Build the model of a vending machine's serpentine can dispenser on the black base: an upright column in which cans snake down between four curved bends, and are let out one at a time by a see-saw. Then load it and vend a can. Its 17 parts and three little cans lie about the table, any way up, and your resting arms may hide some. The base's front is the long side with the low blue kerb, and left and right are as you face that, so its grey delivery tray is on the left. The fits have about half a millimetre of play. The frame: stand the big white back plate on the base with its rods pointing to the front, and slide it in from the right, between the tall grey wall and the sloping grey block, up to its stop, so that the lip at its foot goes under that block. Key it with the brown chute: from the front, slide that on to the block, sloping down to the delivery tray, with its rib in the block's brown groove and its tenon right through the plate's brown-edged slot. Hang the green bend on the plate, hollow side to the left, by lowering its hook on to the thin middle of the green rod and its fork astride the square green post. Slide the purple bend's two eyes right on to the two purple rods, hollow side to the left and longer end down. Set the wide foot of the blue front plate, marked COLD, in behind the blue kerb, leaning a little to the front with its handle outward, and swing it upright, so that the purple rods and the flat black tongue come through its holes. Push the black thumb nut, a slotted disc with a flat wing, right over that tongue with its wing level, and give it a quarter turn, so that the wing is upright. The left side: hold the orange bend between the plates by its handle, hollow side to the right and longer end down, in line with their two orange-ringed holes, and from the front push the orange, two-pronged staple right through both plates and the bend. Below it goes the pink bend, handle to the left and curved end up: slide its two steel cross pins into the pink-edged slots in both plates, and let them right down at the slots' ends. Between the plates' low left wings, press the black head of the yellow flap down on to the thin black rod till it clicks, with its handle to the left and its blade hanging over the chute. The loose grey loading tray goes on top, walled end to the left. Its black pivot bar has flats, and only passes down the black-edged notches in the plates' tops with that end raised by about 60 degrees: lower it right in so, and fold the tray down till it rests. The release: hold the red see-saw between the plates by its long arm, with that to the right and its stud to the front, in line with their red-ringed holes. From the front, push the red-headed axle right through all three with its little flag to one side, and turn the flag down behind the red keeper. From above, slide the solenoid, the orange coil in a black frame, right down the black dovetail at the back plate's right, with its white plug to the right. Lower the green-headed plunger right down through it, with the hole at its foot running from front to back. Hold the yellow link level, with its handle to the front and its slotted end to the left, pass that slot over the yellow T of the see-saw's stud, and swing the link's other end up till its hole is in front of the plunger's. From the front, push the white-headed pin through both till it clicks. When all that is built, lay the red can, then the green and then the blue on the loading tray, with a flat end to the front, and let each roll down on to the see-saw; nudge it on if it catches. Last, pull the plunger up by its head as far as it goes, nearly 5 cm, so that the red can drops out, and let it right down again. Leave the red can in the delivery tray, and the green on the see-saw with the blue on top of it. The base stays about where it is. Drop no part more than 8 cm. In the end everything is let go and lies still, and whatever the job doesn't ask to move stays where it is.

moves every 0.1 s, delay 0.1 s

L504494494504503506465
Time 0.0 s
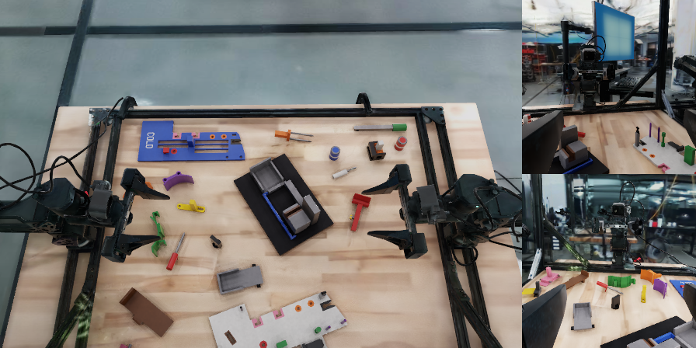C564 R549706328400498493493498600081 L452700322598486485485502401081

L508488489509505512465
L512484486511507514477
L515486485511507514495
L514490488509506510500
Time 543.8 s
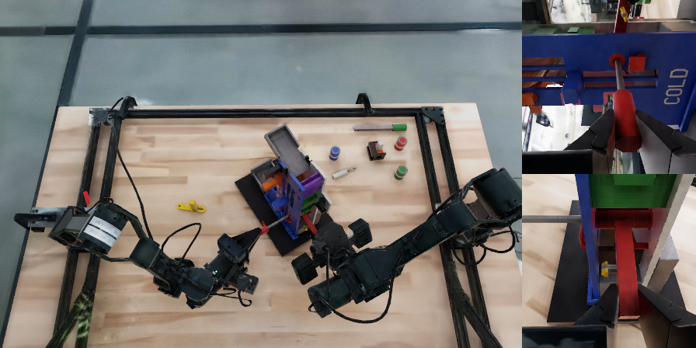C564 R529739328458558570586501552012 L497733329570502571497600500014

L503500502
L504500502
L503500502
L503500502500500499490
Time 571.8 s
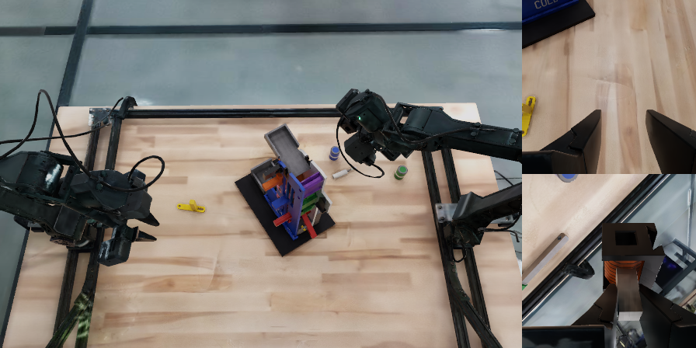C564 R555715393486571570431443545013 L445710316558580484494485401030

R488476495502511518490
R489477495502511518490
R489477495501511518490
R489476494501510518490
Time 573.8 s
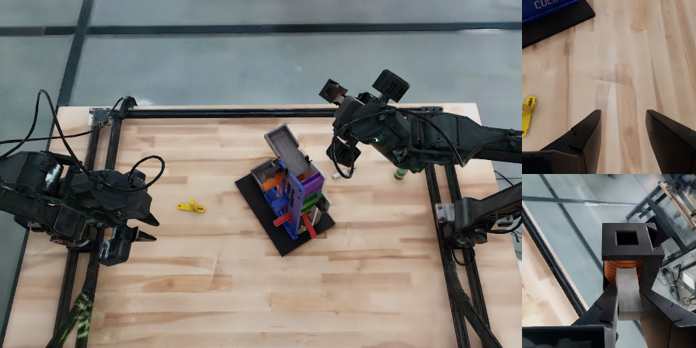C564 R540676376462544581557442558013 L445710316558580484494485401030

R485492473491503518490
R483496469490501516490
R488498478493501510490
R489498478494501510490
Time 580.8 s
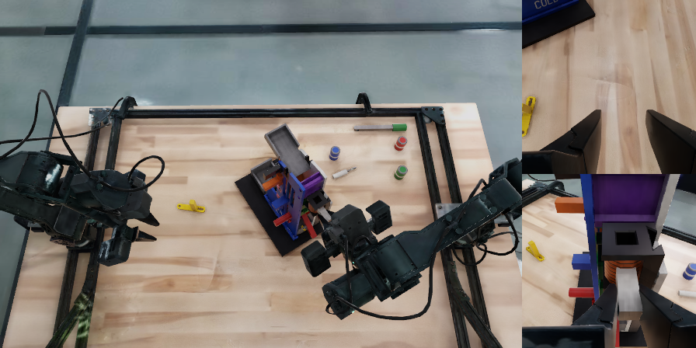C564 R530705326454552573585500553013 L445710316558580484494485401030

R500505500
R500505500
R500505500
R500506500
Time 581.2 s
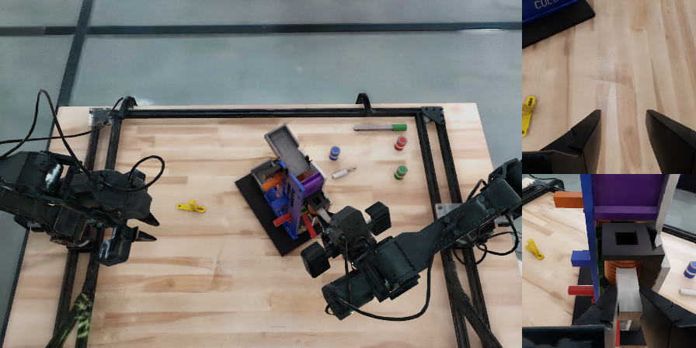C564 R530707326454552572585500553013 L445710316558580484494485401030

R500506500
R500505500
R500504500
R500505500
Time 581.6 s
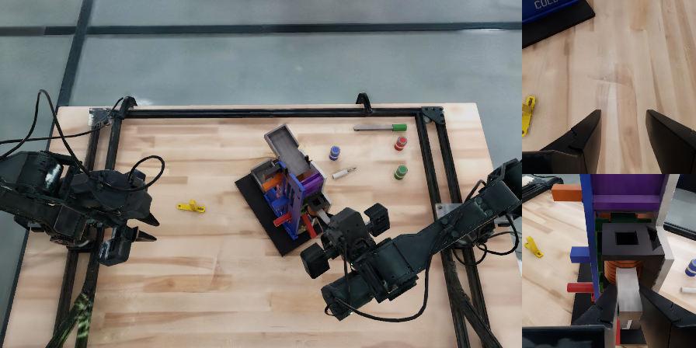C564 R530709326454552572585500553013 L445710316558580484494485401030

R500506500
R500506500
R500504500
R500500500
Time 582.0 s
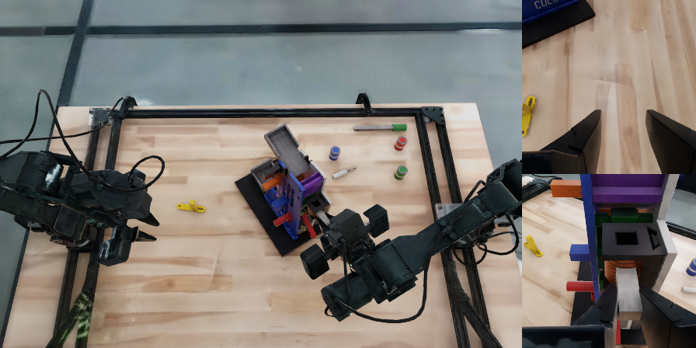C564 R530710326454551573585501553013 L445710316558580484494485401030

hold
hold
hold
hold
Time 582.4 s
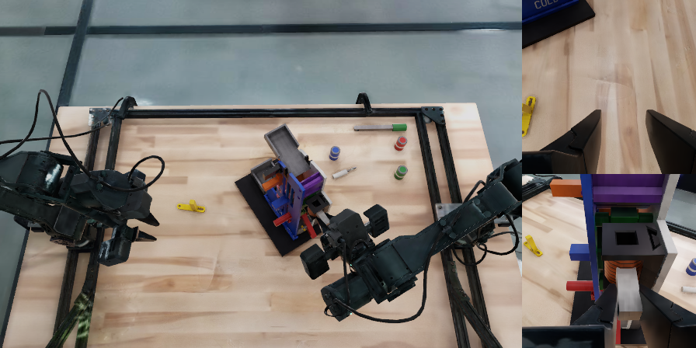C564 R530710326454551573585500553013 L445710316558580484494485401030

R500503500
R500504501500500501490
R500503501
R500500500
R500500500
R500500499
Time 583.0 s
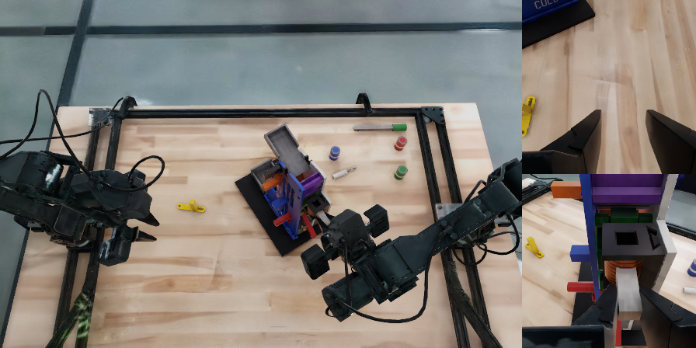C564 R530710326454551573585501553013 L445710316558580484494485401030

R501500499
hold
hold
hold
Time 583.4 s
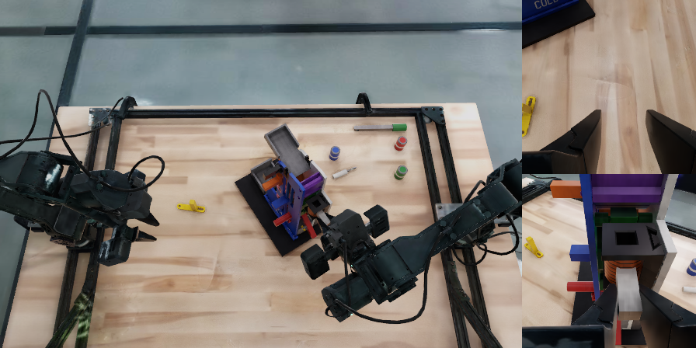C564 R530710326454551573585501553013 L445710316558580484494485401030

hold
R500500500500500500516
R501500500500500500516
R500500500500500500514
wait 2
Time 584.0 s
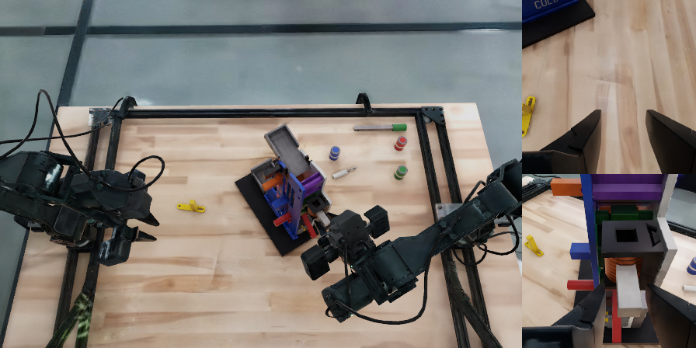C564 R530710325454551573585501553027 L445710316558580484494485401030

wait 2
R504496494
R508493488
R511485483498501502500
R512480482497502504500
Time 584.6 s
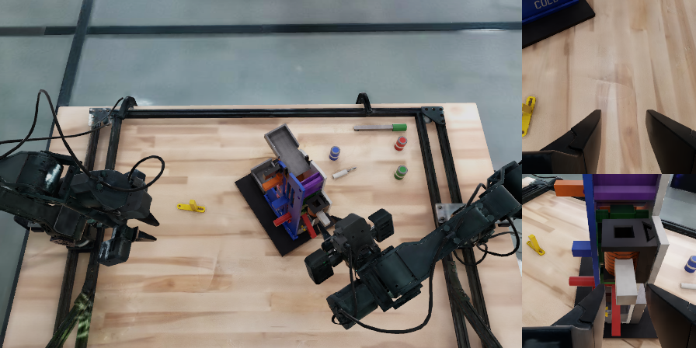C564 R532708322454551573585502553028 L445710316558580484494485401030

R507477495493505508500
R501478509490507511500
R497478516488508513500
R498478517488509513500
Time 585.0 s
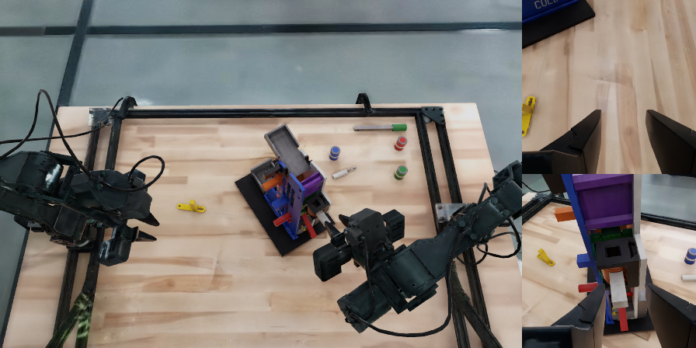C564 R534700321453553571588517545028 L445710316558580484494485401030

R500478518488510513500
R501479519489510513500
R501480521489510513500
R502480522489510512500
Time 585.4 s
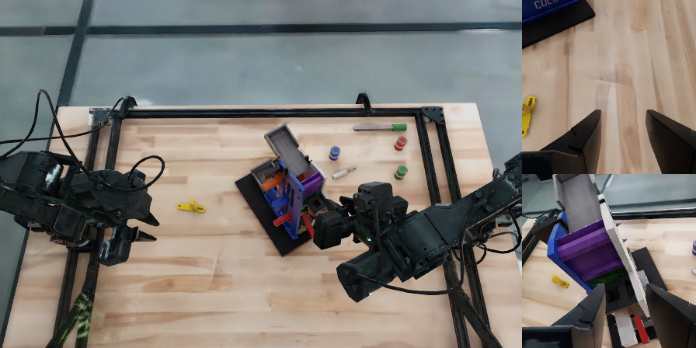C564 R534692328453555569588538529028 L445710316558580484494485401030

R503484526489511511500
R504488529489512510500
R503500532490512505500
R503510532491511499500
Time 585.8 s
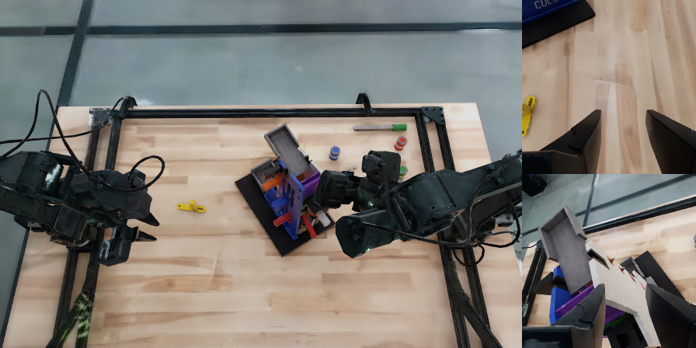C564 R534687338456559568584553509028 L445710316558580484494485401030

R502515531493510497500
R504517530493510497500
R505519530493510497500
R506519529492509496500
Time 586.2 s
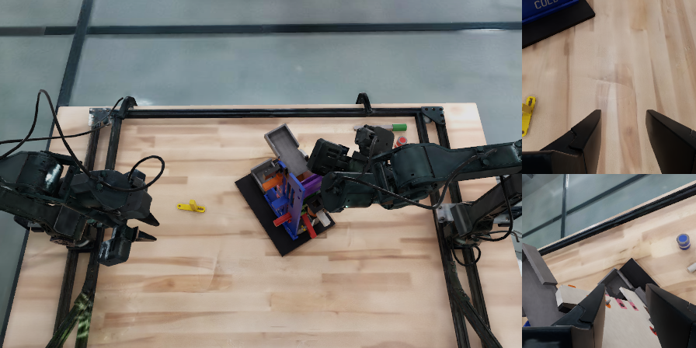C564 R536692351468567567586551490028 L445710316558580484494485401030

R507519529492509496500
R509520529492510497500
R509520527492510498500
R511520526492509498500
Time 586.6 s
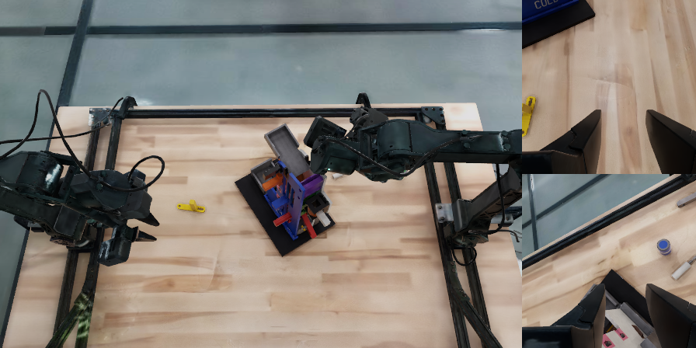C564 R539700362480576562585544473028 L445710316558580484494485401030

R513520527491510498500
R513519524492509498500
R514519523492509499500
R515520524491510499500
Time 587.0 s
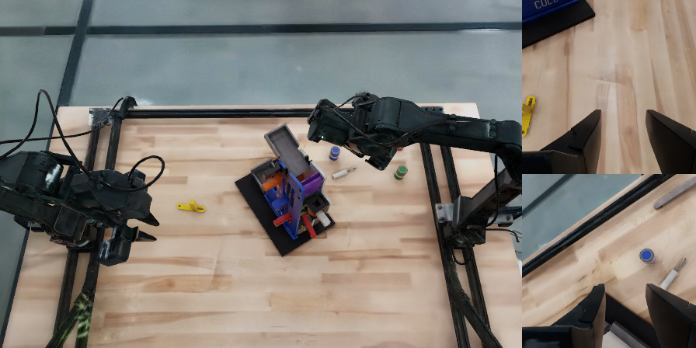C564 R543708372490583555582538457028 L445710316558580484494485401030

R515518522491510500500
R516517521491510500500
R519519522491510501500
R517517519492509501500
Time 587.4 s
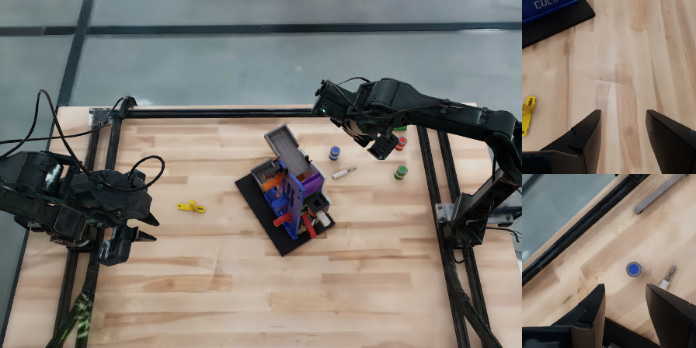C564 R550715381498589545574532441028 L445710316558580484494485401030

R517517518492509502500
R520518519491510502500
R519516517492509502500
R520515516492510503500
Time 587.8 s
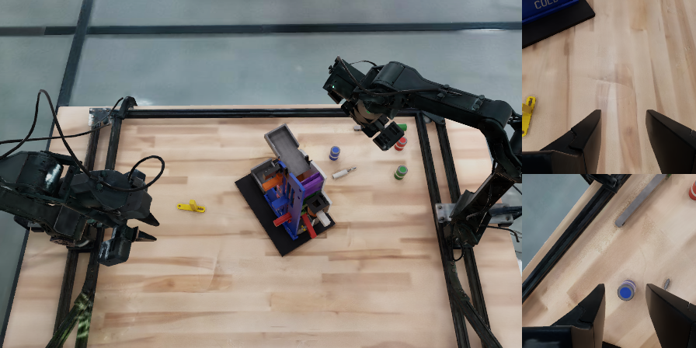C564 R557721388501594535565526428028 L445710316558580484494485401030

R523517517491511503500
R520514515493510503500
R520514513493509504500
R523516514492511505500
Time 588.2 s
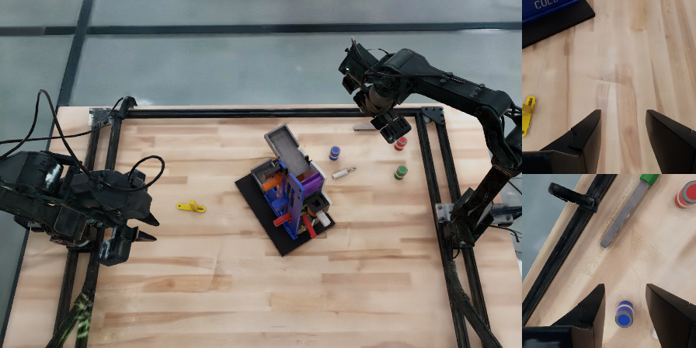C564 R565727394502597524553520417028 L445710316558580484494485401030

R520513512493509504500
R520512510494509505500
R526515511493511506500
R521512509494510505500
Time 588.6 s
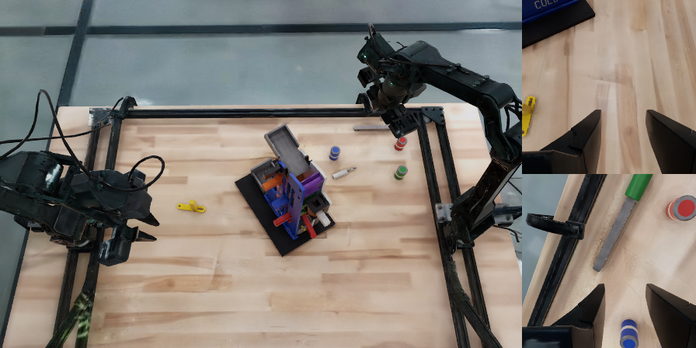C564 R573732399498599515539514409028 L445710316558580484494485401030

R521511508494510505500
R525513510494512507500
R520511507495509506500
R520510506496509506500
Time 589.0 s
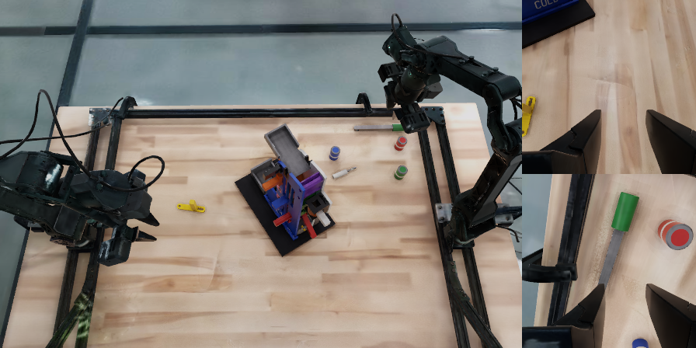C564 R582737403492599507524509403028 L445710316558580484494485401030

R523511506495511508500
R520509505496509506500
R516507503497507505500
R516507503497507506500
